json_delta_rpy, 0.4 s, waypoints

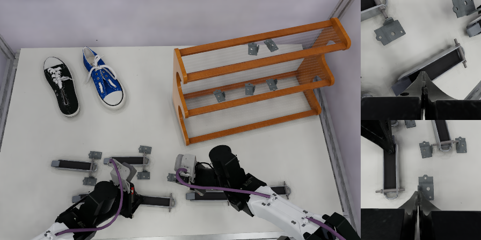R 228 -37 81, 19 86 -48, 98 -21 0, 2. L 192 77 34, 50 -65 -58, -50 -76 42, 0. Camera 7 2 1003, 41 -5 -91, -4 -100 4

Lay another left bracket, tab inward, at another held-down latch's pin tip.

{"right": {"position": {"x": -11.8, "y": 2.5, "z": -17.3}, "rotation": {"roll": -0.6, "pitch": 1.8, "yaw": 2.8}, "grip": 0.00}, "left": {"position": {"x": -4.6, "y": 3.8, "z": -6.6}, "rotation": {"roll": 1.5, "pitch": 1.5, "yaw": 0.0}}}
